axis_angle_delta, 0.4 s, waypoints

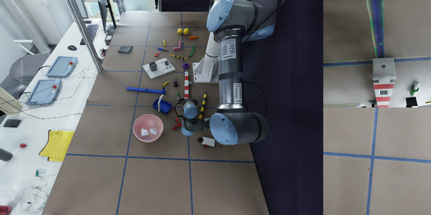R 500 -848 199, 2 4 -100, 8 -100 -4, 87. L 210 361 63, -4 -79 -61, 100 -6 0, 56. Camera 360 1117 1016, 3 -58 -82, -100 -4 -2

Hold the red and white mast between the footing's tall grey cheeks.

left position: -0.5 -4.0 -3.2; rotation: 0.73 -0.35 -0.58 0.2; gripper: 5.6
